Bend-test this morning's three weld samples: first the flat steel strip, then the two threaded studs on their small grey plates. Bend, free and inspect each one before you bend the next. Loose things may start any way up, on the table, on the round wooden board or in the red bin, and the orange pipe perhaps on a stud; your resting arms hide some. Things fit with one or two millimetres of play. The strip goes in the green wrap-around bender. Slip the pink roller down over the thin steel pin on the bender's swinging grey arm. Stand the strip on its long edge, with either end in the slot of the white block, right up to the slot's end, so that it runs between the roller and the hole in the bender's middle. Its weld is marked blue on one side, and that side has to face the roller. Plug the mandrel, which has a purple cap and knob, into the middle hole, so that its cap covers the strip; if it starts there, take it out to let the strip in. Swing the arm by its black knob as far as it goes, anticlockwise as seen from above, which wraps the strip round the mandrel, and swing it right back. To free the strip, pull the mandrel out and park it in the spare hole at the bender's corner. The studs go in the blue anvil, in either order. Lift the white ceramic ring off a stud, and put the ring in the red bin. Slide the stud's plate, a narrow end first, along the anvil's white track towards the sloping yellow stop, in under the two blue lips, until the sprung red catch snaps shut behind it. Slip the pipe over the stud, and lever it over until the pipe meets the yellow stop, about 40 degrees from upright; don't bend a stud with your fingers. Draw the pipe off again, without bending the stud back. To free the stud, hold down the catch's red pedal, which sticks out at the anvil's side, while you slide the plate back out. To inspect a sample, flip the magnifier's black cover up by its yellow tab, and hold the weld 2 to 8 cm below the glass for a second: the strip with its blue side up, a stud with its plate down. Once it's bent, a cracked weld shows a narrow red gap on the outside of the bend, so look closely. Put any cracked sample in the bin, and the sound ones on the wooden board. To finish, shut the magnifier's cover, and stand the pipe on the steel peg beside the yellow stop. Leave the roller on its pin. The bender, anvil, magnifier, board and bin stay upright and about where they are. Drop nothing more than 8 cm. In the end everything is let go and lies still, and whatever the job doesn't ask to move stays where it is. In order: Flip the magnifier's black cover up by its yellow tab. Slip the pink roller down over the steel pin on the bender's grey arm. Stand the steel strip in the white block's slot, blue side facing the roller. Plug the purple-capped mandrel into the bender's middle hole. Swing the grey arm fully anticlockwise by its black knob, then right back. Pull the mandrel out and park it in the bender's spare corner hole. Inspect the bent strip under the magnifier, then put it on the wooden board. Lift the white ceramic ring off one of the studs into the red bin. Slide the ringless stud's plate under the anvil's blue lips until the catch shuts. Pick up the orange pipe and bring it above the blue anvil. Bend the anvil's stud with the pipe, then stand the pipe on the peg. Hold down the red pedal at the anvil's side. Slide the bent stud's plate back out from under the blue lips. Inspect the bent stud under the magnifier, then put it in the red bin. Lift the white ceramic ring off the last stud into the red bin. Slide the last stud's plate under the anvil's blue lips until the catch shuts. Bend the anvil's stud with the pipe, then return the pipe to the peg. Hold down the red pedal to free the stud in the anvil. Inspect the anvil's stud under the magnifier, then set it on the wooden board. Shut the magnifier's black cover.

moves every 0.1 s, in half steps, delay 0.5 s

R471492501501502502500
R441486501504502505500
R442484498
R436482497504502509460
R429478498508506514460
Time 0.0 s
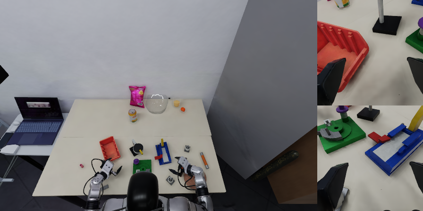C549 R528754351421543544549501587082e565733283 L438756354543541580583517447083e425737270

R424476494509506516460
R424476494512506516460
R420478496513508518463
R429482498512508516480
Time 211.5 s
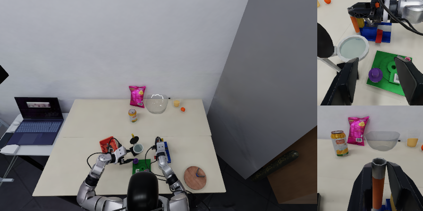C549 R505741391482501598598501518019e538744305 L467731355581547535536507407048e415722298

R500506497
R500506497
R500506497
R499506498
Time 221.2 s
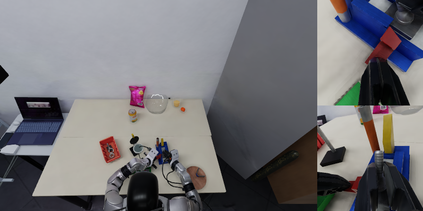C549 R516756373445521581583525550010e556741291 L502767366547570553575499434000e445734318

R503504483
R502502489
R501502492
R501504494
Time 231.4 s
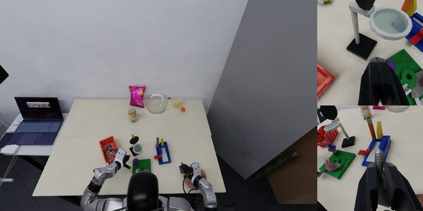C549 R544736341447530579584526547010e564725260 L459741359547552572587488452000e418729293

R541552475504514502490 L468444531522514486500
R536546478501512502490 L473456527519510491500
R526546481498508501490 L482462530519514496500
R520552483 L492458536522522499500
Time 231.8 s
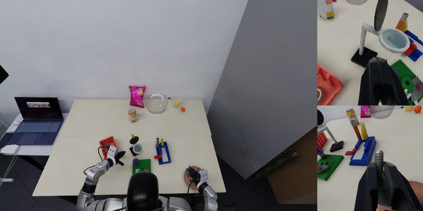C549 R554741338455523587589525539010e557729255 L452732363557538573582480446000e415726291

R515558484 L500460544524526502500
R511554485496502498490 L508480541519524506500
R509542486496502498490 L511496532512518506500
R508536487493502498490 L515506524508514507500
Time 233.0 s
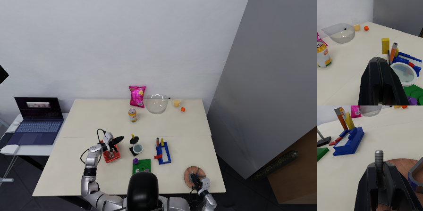C549 R559757336461517590590526534010e551737257 L453717378579516559561495421000e418720306

R507514485493502498490 L505502504
R507510485493502498490
R506508488 L503496500
R506508488 L504496499
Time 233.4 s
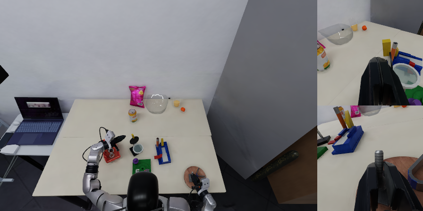C549 R559759336461517591590526534010e550738258 L455718381581517556557498418000e420720309

R505510486 L504496499
R505508489 L503496500
R504504495 L503496500
R502502496
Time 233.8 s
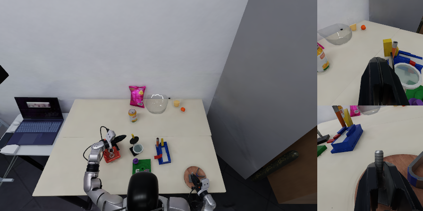C549 R560760336461517591591525534010e550738258 L455719381582518555556498417000e420719310

hold
hold
hold
hold
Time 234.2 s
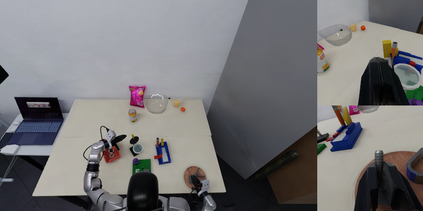C549 R560761335462519590591526533010e550737257 L455718381582517555556499417000e420719310

R500500500500500500514 L519508513500504500500
R500500500500500500514 L538516524500508500500
R500500500500500500511 L543516525
L537514517
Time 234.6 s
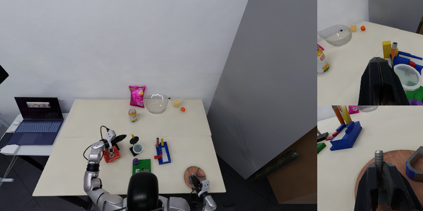C549 R560761334462519590591526533010e550737257 L456718381582517555556499417000e421719310

R507496485 L537500486
R513494471 L539490459
R517488463 L543486437
R522488462 L543486434
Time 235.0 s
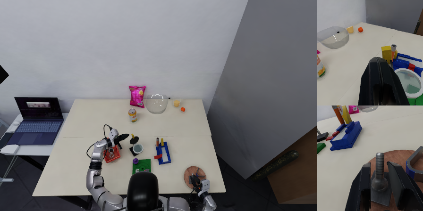C549 R560761334462520590591526533022e550737257 L460719384584516552553499415000e423720313

R515492477 L543500437
R509494489 L540510439
R505496496 L536524444
R503498498 L535532447
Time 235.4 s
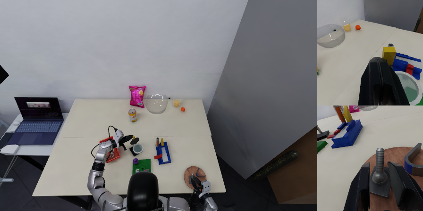C549 R561761331461520590591526533023e550736255 L467721381583519552553499415000e423722312

L529538459
L522536469
L514536482
L508534487
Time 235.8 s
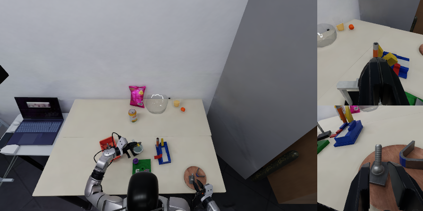C549 R563759327462520590591526533023e550734253 L474724368583519552553499415000e421727303

L506532491
L504534492
L504522495
L499514498
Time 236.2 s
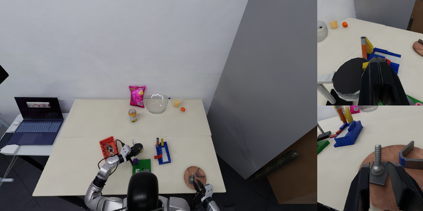C549 R563759327462519590591526533023e550734253 L479730362584518551552499415000e421732298

L496496498
L494482499
L475480486
L457480472
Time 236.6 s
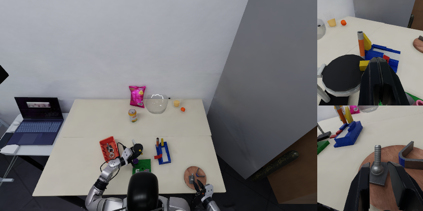C549 R563759327462519590591526533023e550734253 L480734361584517552553500415000e422734295

L450480465499500498540
L458468469502500496540
L465466476502500496530
L478476484502500496510
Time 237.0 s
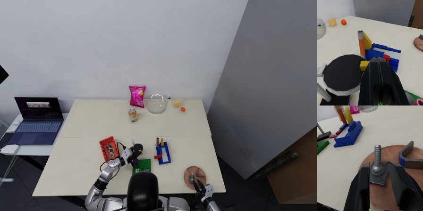C549 R563759327462519590591526533023e550734253 L479733361583518552553501415000e421733295

L481480487
L483484487
L481486487
L485488489
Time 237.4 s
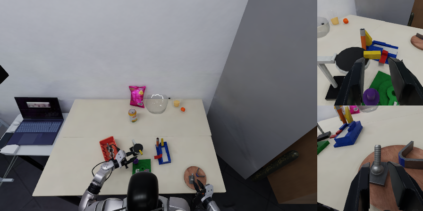C549 R563759327462519590591526533023e550734253 L470730355583519553553500415039e417729288

L485490489
L486490491
L486490491
L486490491
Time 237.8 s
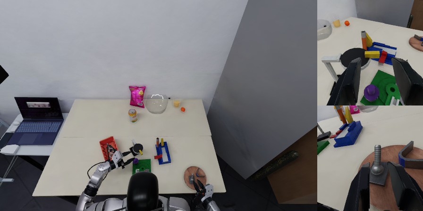C549 R563759327462519590591526533023e550734253 L468727354583518553553501415040e416728286

L490496493
L495498496
hold
L498502497
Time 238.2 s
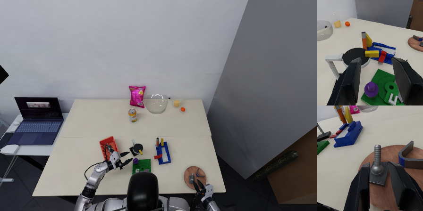C549 R563759327462519590591526533023e550734253 L465725352583517553553501415040e415726284

L498502497
L496502498
hold
hold
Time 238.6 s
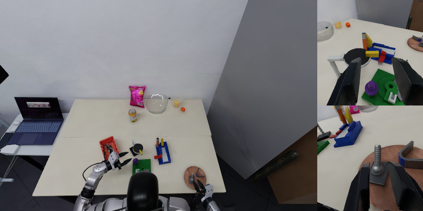C549 R563759327462519590591526533023e550734253 L464724351583517553553501415040e414726283

hold
hold
hold
hold
hold
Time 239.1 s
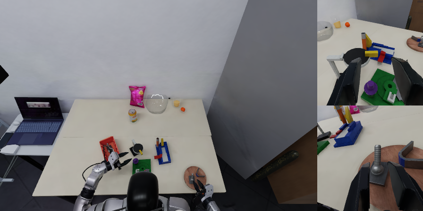C549 R563759327462519590591526533023e550734253 L464724351583517552553500415040e414725283

hold
hold
hold
hold
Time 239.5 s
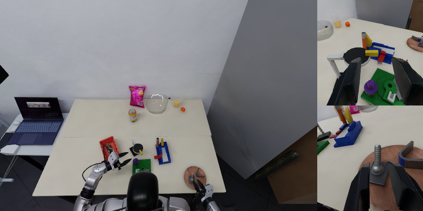C549 R563759327462519590591526533023e550734253 L464724351583517553553500415040e414725283

hold
hold
hold
hold
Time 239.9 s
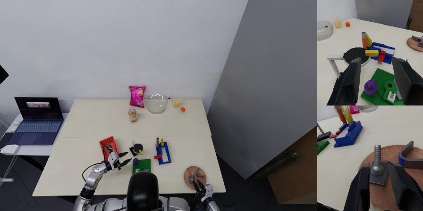C549 R563759327462519590591526533023e550734253 L464724351583517553553500415040e414725283

hold
hold
hold
hold
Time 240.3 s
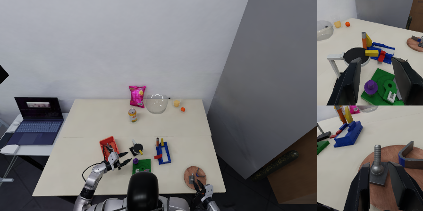C549 R563759327462519590591526533023e550734253 L464724351583517553553500415040e414725283

done
